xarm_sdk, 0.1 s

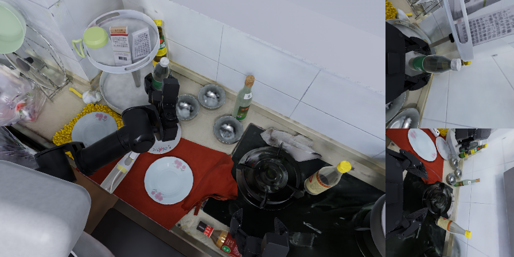R 381 -322 158, 79 25 -56, 29 -96 -3, 92. L 630 188 159, 73 64 -24, 60 -76 -24, 55. Camera 175 -227 974, 37 22 -90, 52 -86 0
right.set_servo_cartesian([380.6, -322.0, 158.0, -176.8, -55.7, 14.0])
right.set_gripper_position(850)
left.set_servo_cartesian([630.0, 188.1, 158.6, -134.8, -69.9, -5.4])
left.set_gripper_position(504)

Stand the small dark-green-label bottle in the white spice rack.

left.set_servo_cartesian([634.5, 199.3, 135.0, -136.5, -69.9, -2.9])
left.set_gripper_position(126)
